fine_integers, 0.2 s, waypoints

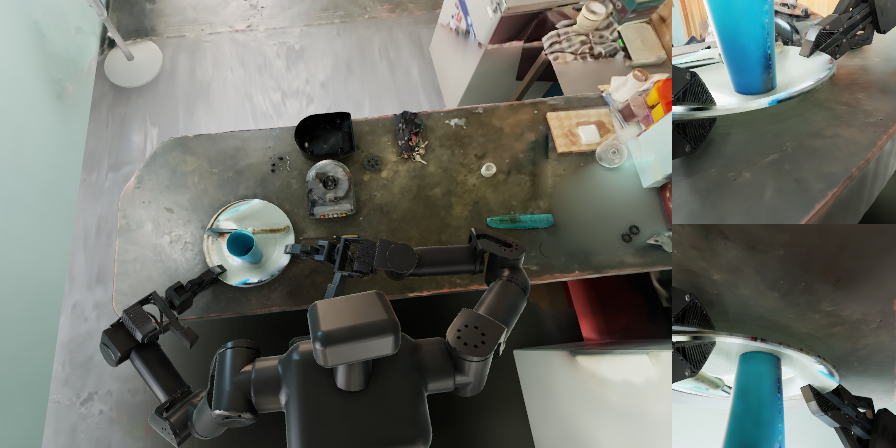R 339 137 27, 30 83 -46, 15 43 89, 9. L 300 344 24, 56 -68 -46, -29 36 -89, 9. Camera 52 13 1136, 30 -2 -95, -10 -99 -2
33894,13733,2729,4357,25000,15203,870,29994,34406,2391,-8135,22818,-13784,898

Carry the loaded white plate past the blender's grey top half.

33898,13593,2435,4421,25114,15102,2767,29940,34501,2160,-8312,22777,-13804,2774
